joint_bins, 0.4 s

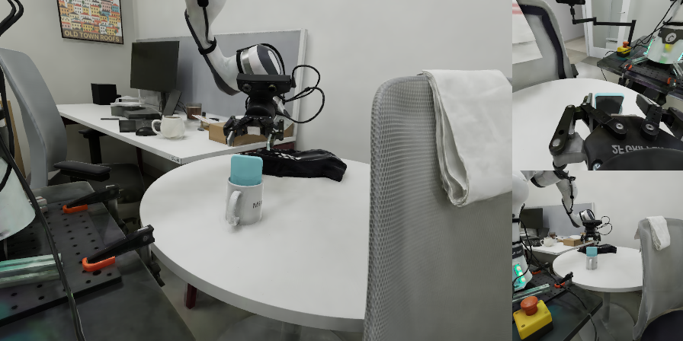R joints 23 52 -14 -85 -19 75 -24, 466 -26 166, -71 -58 -39, -62 78 -2, 88. Camera 71 -529 322, 61 73 -32, 78 -63 6

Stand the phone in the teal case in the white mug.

129 123 128 131 126 120 125 255
